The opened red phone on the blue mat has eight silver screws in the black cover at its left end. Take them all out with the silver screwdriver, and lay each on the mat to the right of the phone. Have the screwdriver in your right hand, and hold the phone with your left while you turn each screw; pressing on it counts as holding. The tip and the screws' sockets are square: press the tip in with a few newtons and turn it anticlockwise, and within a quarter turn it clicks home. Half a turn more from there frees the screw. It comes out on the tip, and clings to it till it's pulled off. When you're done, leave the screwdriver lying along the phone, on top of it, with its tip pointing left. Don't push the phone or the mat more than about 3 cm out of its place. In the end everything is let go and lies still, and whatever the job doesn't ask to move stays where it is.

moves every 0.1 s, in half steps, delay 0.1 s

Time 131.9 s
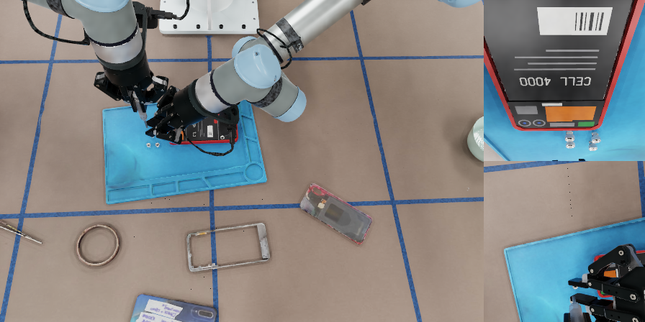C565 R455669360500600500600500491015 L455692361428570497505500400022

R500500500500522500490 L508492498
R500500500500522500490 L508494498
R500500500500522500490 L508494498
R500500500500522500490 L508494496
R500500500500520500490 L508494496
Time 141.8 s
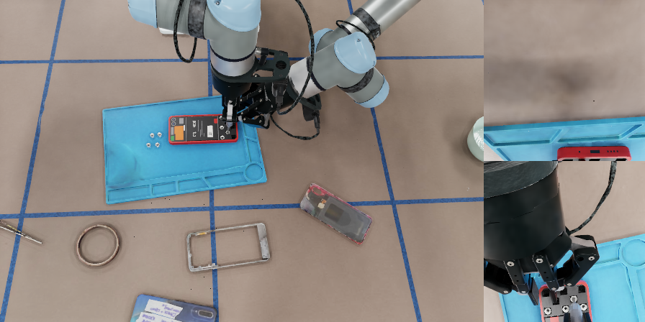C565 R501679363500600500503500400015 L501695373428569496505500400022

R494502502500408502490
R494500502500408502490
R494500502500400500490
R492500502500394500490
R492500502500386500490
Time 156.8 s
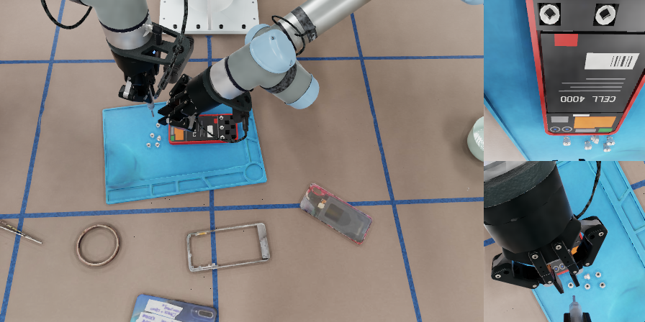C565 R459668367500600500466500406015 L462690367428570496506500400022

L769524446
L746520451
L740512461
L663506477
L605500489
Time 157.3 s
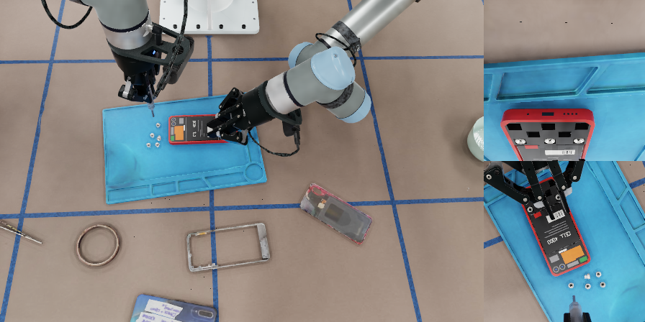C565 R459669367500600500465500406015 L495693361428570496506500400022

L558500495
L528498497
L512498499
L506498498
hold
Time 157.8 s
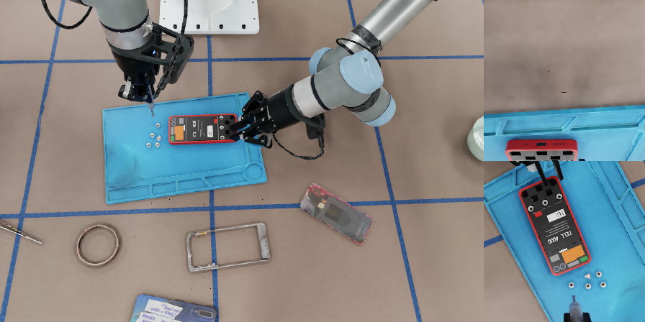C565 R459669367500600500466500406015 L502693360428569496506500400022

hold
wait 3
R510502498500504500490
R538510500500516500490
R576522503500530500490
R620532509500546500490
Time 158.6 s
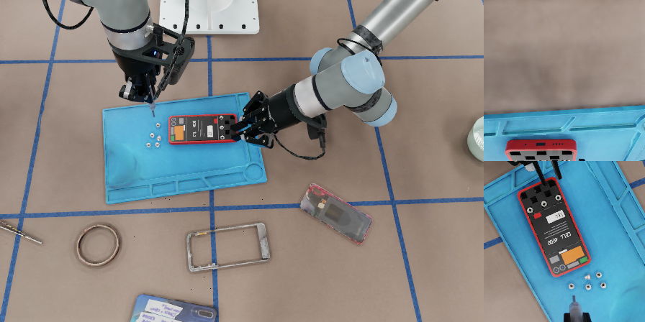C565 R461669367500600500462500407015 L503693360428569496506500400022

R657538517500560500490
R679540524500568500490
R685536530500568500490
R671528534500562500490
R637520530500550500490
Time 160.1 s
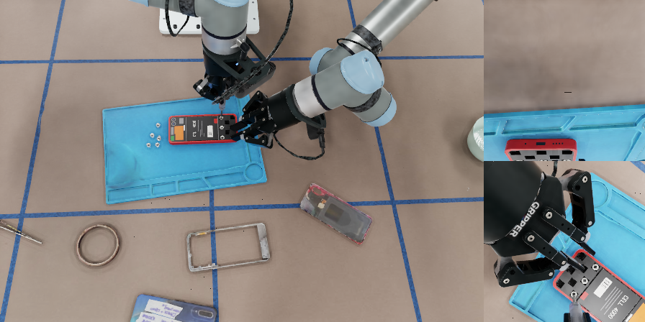C565 R497677372499600500425500434015 L502693360428570496506500400022

hold
L500502500
R498502500 L500506500
L500508500
R498504500 L498508500
R498506500500498500490 L498506500
R496506500 L498506500
R496506500 L498504500
R496508500 L498504500
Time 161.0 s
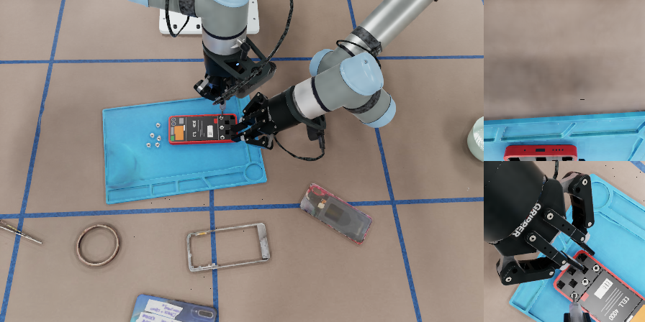C565 R497677372500600500425500434015 L503695360428570496506500400022

R496508500 L496502500
R496510502 L496502500
R496510502
R496510502500496500490 L498502500
R496510502500492500490 L498504500
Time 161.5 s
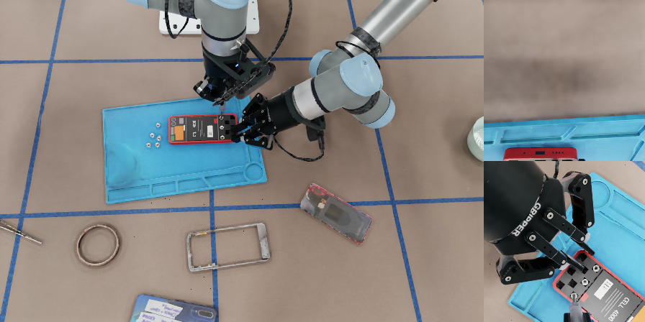C565 R497678372500600500425500434015 L502695360428569496506500400022

R496508502500488500490 L498504500
R498508502500484500490
R498506502500482500490
R500506500500480500490
R500506500500486500490
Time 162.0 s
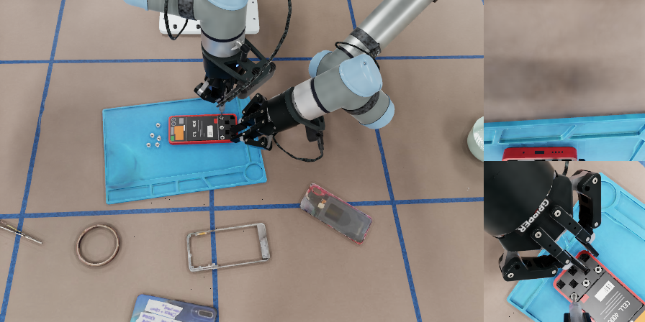C565 R497678372500600500430500428015 L502695360428569496506500400022

R498504500500490500490
R498504500
hold
hold
hold
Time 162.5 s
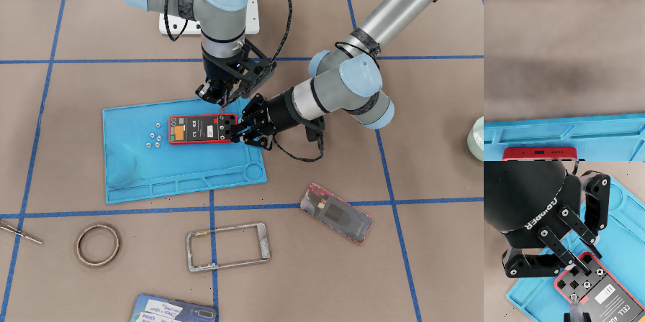C565 R497679372500600500434500425015 L502695360428569496506500400022

hold
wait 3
R498502502500474502490
R498502502500448502490
R498502502500422502490
R498502502500406502490
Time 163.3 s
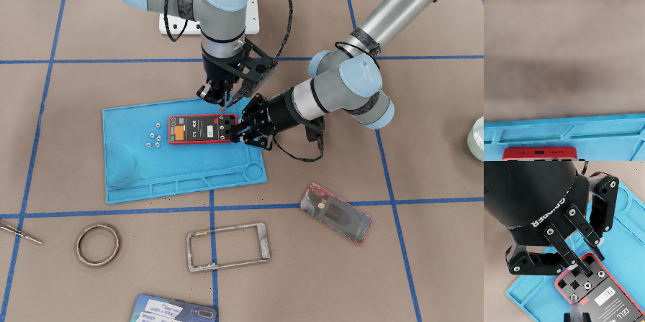C565 R497679372500600500449500414015 L502695360428569496506500400022

R498500502500398502490
R498500502500394500490
R496500502500392500490
R496500504500390500490
R496500502500390500490
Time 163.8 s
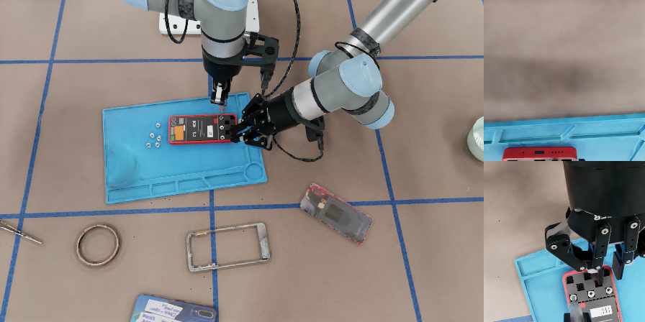C565 R497679373500600500496500400015 L502695360428569496506500400022

R496500502500390502490
R496500502500378502490
R494500502500366502490
R494500502500356502490
R494500502500350500490
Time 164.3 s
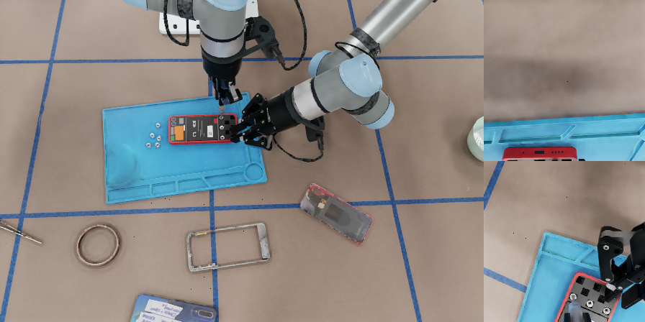C565 R496679373500600500557500418015 L502695360428569496506500400022

R494500502500346500490
R494500502500344500490
R494500500500344500490
R494500500500342500490
R494500498500342502490
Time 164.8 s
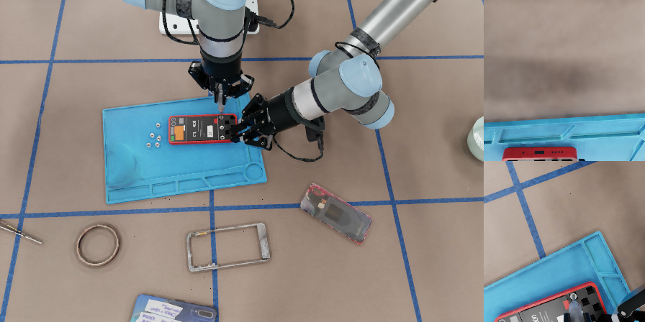C565 R496679373500600500599500485015 L502695360428569496506500400022

R494500498500342502490
R494500496500344502490
R494500496500344502490
R496500496500344500490
R496500494500344500490
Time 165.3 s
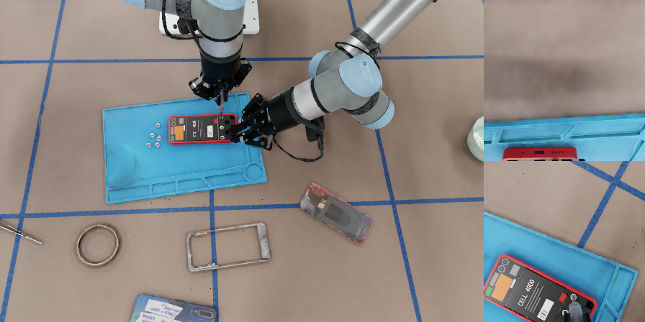C565 R495679373500600500577500563015 L502695360428569496506500400022

R498500494500364500490
R500500494500386500490
R500498494500386500490
R500498496500380500490
R502498496498370500490
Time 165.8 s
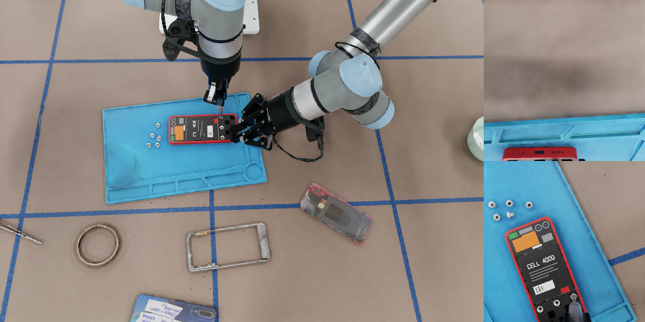C565 R495679372500600501520499598015 L502695360428569496506500400022

R502498496498362500490
R502496496498358500490
R502496496498356500490
R504496496500354500490
R504496498500354500490
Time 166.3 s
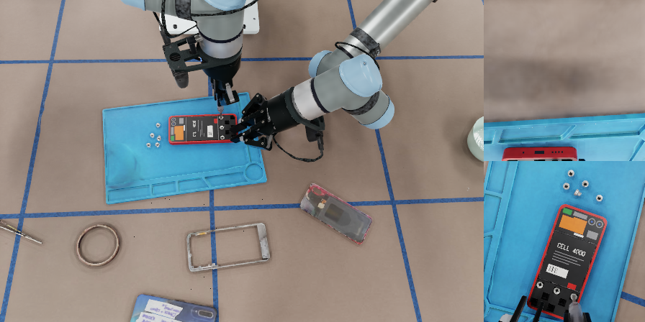C565 R495678372500600500449500586015 L502695360428569496506500400022

R504494498500372500490
R504490498500390500490
R504472498500424500490 L502482502
R504454498500454500490 L502460502
R502456498500476500490 L502460502
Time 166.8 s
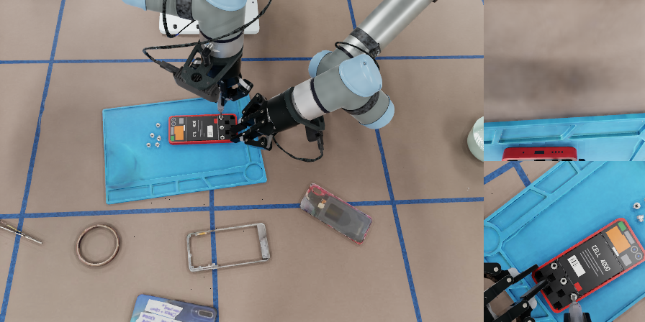C565 R496677372500600501410500543015 L502695360428569496506500400022

R502462496498488500490 L500464500
R502474496 L500476496
R502484496 L500486498
R502490496 L500492496
R502492498 L502494498
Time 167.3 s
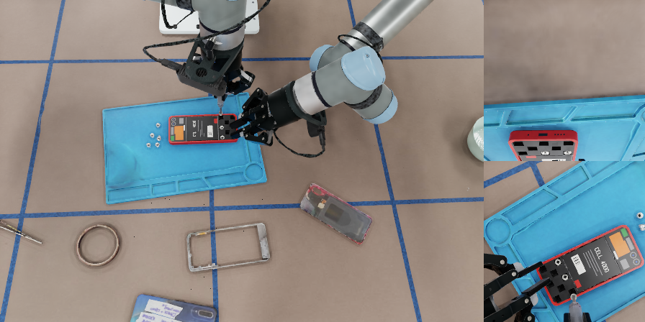C565 R496673372500600500408500538015 L502691360428569496506500400022

R502494498 L502496498
R502496498
hold
hold
hold
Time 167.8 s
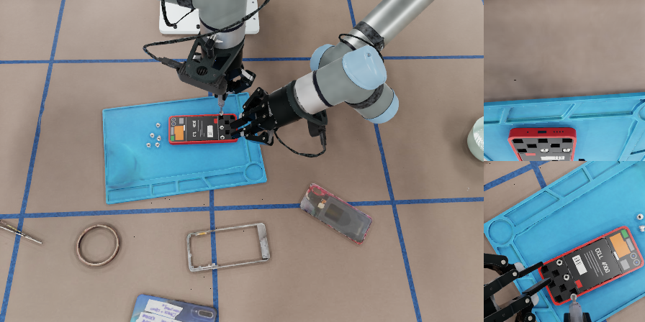C565 R496672372500600500408500539015 L502690360428569496506500400022

hold
R496502500502504500490
R486504497502512500490
R468508495502524500490
R448512490500538500490
R427516487500554500490
R409516484500566500490
R395518483500578500490
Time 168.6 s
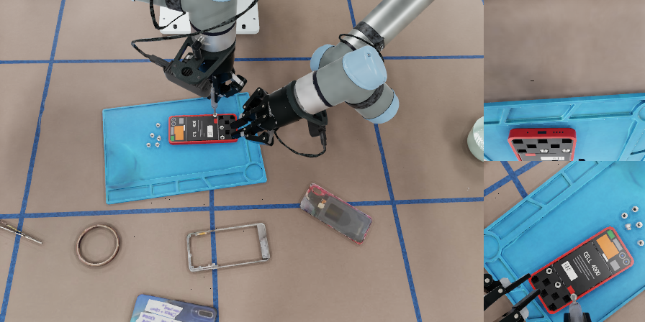C565 R488674370500600500418500558015 L502690360428569496506500400022

R383516483500586500490
R375514484500592500490
R372512486500596500490
R372508488500594500490
R378504491500592500490
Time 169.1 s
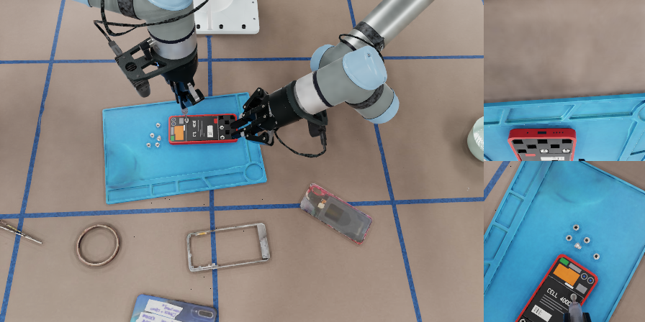C565 R472676368500600500450500586015 L502690360428569496506500400022

R388502493500584500490
R400500496500574500490
R418500496500560500490
R440500499500544500490
R460500500500528500490
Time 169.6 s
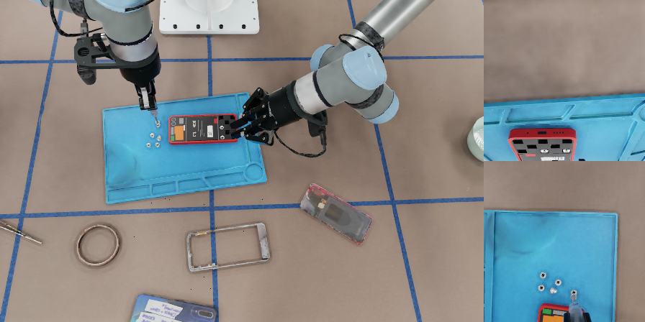C565 R457676367500600500487500599015 L502690360428569496506500400022

R476500501500516500490
R486500501500508500490
R492500502
R496500500
hold
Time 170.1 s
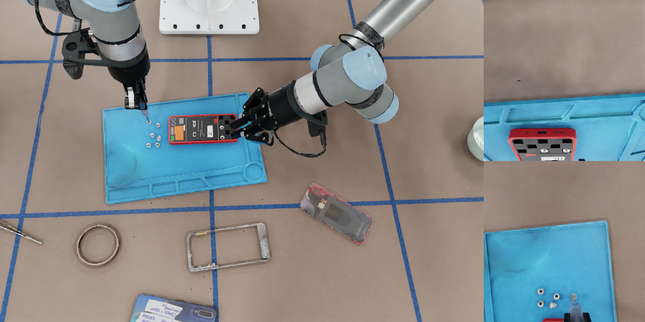C565 R454675367500600500494500600015 L502690360428569496506500400022

hold
hold
L470506501
L398516503
L305526515
L224528532
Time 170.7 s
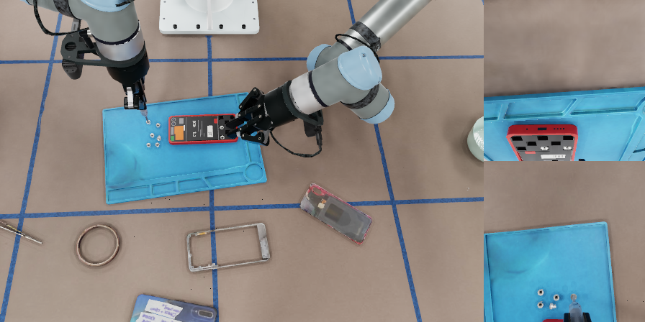C565 R454675367500600500494500600015 L492692360428569496506500400022

L262522532
L252512543
L296506543
L352502533
L405500524
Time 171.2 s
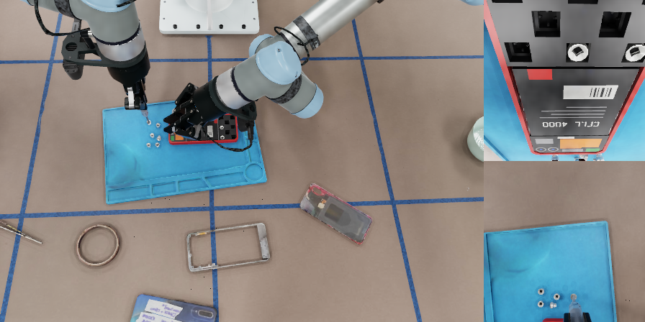C565 R454675366500600500494500600015 L459694365428569496506500400022

L447500514
L476502507
L488502501
L496502500
hold
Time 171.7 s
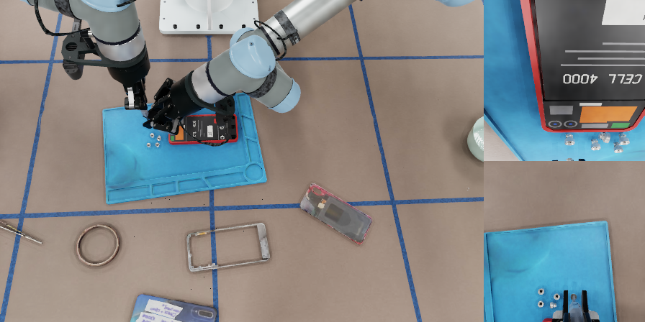C565 R454675366500600500494500600015 L453694367428569496506500400022

hold
hold
hold
L502500500500500500478
L502500498500500500478
L502500498500500500478
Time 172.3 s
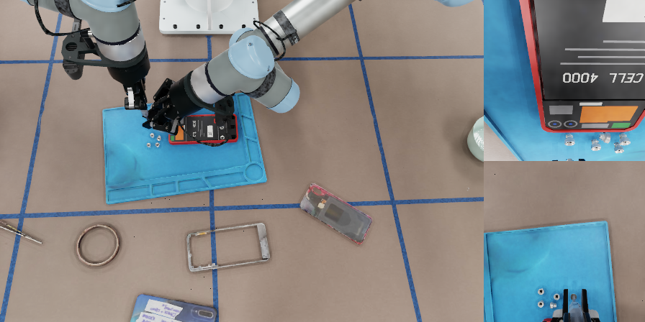C565 R454675366500600500494500600015 L453694367428569496506500400022

hold
L502500498500500500487
L502500498500502500492
R500488500 L502502498500502500492
R500478500 L502506498500500500492
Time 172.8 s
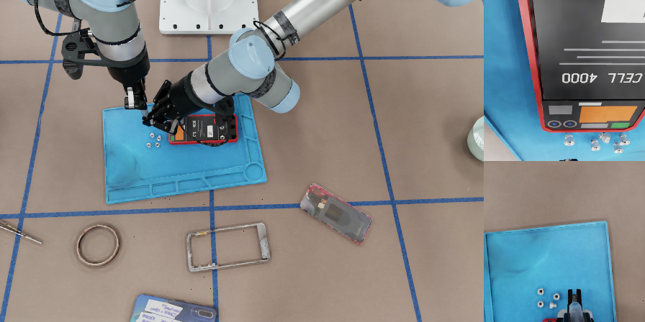C565 R454675367500600500494500600015 L453694367428569496506500400008

R500466500 L500508500
R500460500 L498508500
R502458500 L496506500
R502464500 L496504500
R502474500 L496510502
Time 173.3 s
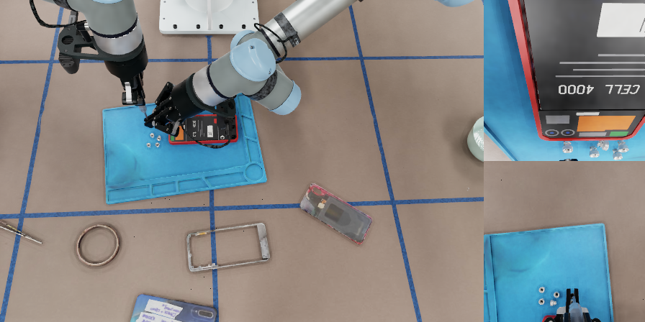C565 R454671367500600500494500600015 L454695366428570496506500400008

R504484498 L494514502
R504490498500546500490 L494512504
R504494498500592500490 L494510504
R502496498500636498490 L494504504500500500514
R502498500500664498490 L494502504500500500507
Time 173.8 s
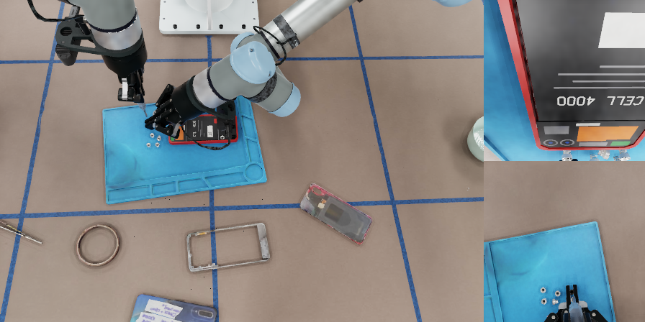C565 R454669367500600500516500599015 L454697366428570496506500400008

R502498500500678498490 L494500502500500500507
R502498500500686500490 L496498502500500500507
R500500500500666500490 L498494502
R500500500500642500490 L502488502
R500500500500618500490 L506484502
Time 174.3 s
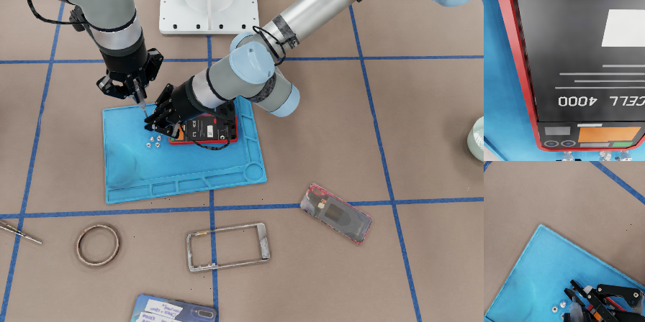C565 R454669367500600500586500551015 L453697367428570496506500400015

R500500498500594500490 L510482502
R502500498500578500490 L514484501
R502500498500564500490 L512484499
R502500500500554500490 L512486499500500500507
R500500500500546500490 L512488497500500500507
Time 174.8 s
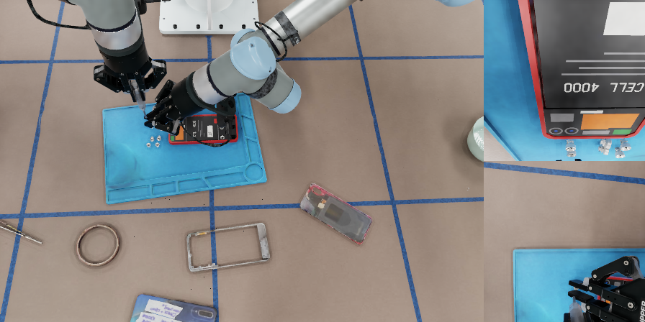C565 R454668367500600500600500509015 L454694367428570496506500400015

R500500500500540500490 L512488497500500500507
R500500500500534500490 L512490497500500500507
R500500500500530500490 L510490496
R500500500500528500490 L510490498
R500500500500526498490 L510492498
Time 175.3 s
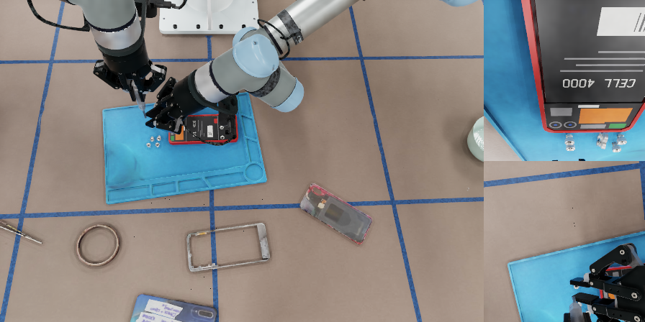C565 R454668367499600500599501490015 L455692367428569496506500400022

R502500500500524498490 L510492498
R502500500500524498490 L510492496
R500502500500522500490 L510492496
R500502500500522500490 L508492496
R500502500500522500490 L508492496
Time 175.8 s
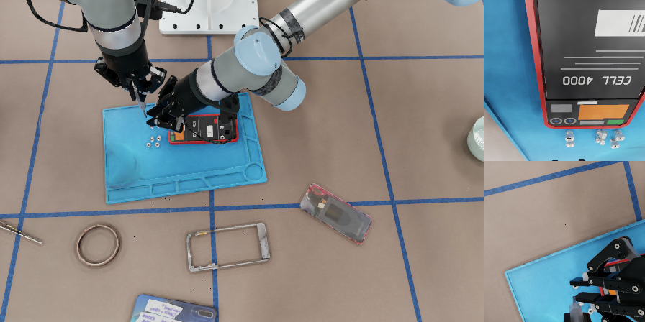C565 R454668367500600500597500477015 L456691367428569496505500400022

R500502500500522500490 L508494496
R500502500500522500490 L508494496
R500502500500522500490 L508494498
R500502500500518500490 L508494498
R500502500500558500490 L508496498
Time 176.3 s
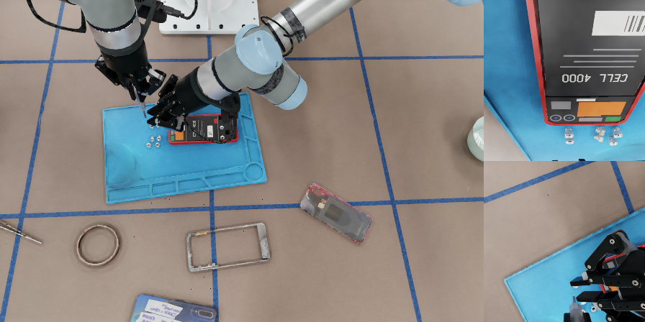C565 R454668367500600500594500465015 L456690367428569496505500400022

R500502500500600500490 L506496496
R500502500500640500490 L506498496
R500502500500666500490 L506500496
R500502500500678500490 L504500496
R500502500500686498490 L504500498
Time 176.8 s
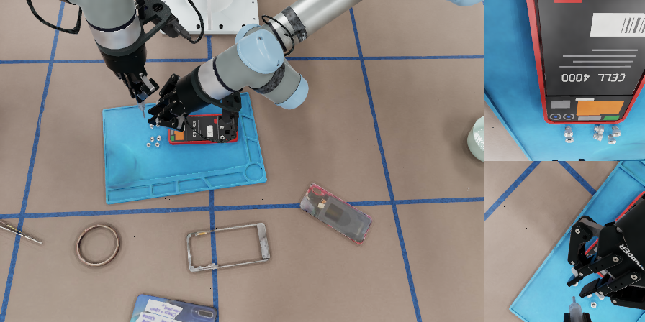C565 R454668367500600500551500414015 L457690367428569496506500400022

R502502500500690498490
R502502500500696498490
R500502500500656500490
R500502500502616500490
R500502500502576500490
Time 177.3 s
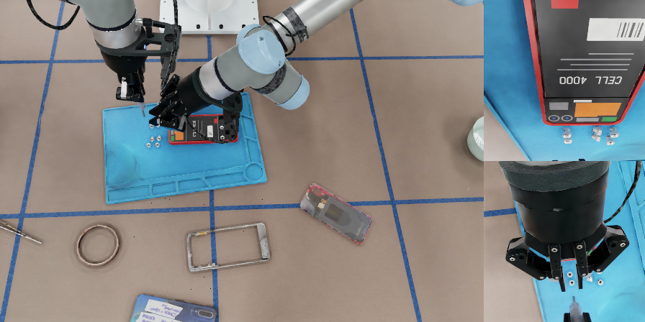C565 R454668367500600500477500403015 L457690367428570496506500400022

R500502500500542500490
R500502500500520500490
R500502500500510500490 L526506503
L592518508
L677526518
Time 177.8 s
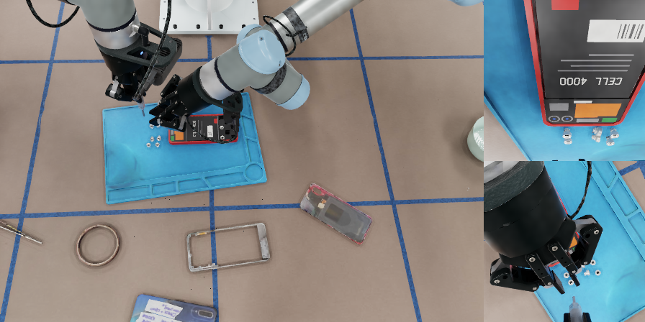C565 R454668367500600500459500409015 L461691367428570496506500400022

L751524529
L717518526
L723508532
L683500530
L631496524
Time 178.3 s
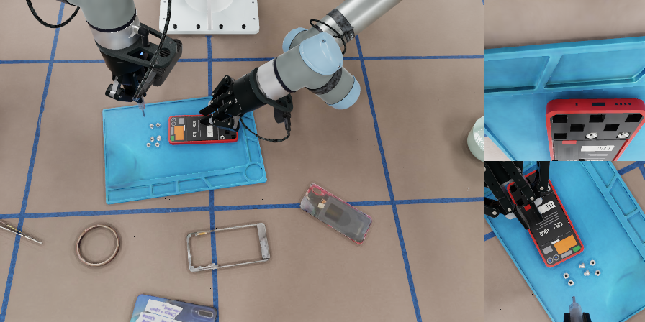C565 R454669367500600500460500409015 L493694371428570496506500400022

L585496516
L546496510
L522496505
L510498502
L504498500
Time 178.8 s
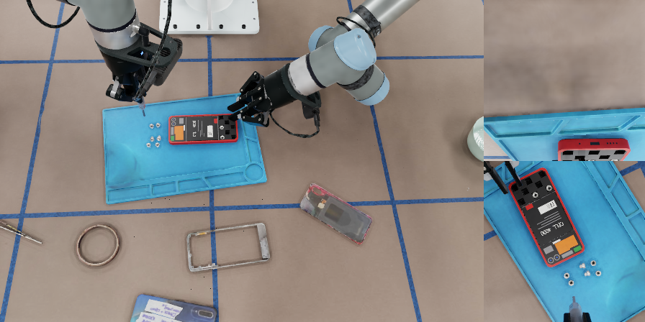C565 R454669367500600500460500408015 L501693373428570496506500400022

hold
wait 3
R510504496500502500490
R542512494500514500490
R587526488500528500490
R637534486500544500490
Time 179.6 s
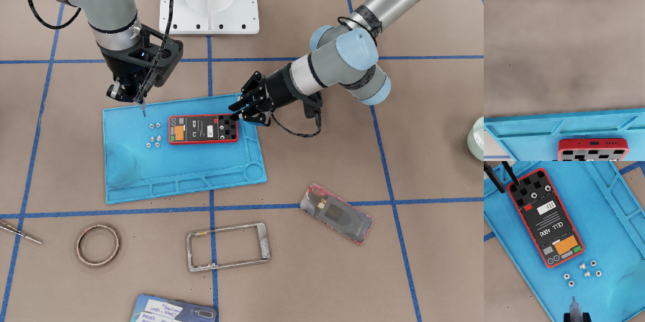C565 R457670366499600500457500410015 L501693373428569496506500400022

R679540486500558500490
R707540491500566500490
R712532497500568500490
R696524503498562500490
R656514507498550498490
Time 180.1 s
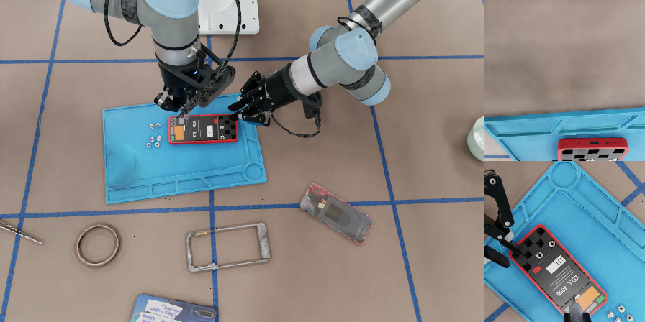C565 R484676365499600501431500428015 L501693373428569496506500400022

R606508507498534498490
R566502505500520498490
R536500502500510500490
R520498501
R512498501
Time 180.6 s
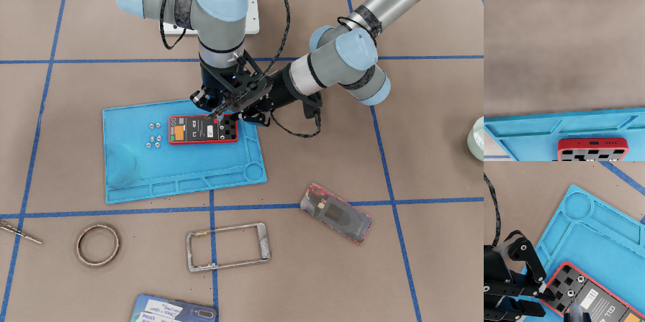C565 R496677366500600500421500438015 L501693373428569496506500400022

R506498500
R504498500
hold
hold
hold
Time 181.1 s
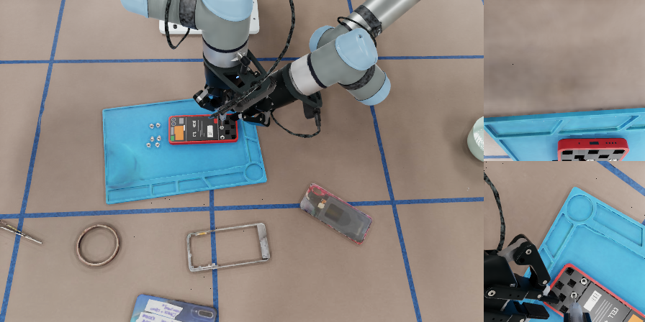C565 R497677366499600500421500439015 L501693373428570496506500400022

R498502500 L500502500
L500504500
R498504500 L500506500
R498506500 L500508500
R498506500500498498490 L498508502
R498508500 L498508502
R496506500 L498506502
R498508500 L498506502
